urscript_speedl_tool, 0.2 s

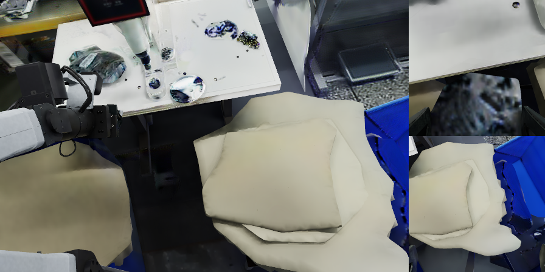R 306 247 162, 8 88 47, 98 1 -18, 98. L -286 519 335, 2 82 57, 100 0 -4, 74. Camera 568, -9 88 47, 100 10 0

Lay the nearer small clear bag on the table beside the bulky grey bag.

speedl(in_tool([0.000, 0.000, 0.000, 0.00, 0.00, 0.00]), a=5) # right
rq_move(0) # right
speedl(in_tool([0.061, -0.055, 0.088, 0.00, 0.01, 0.00]), a=5) # left
rq_move(69) # left
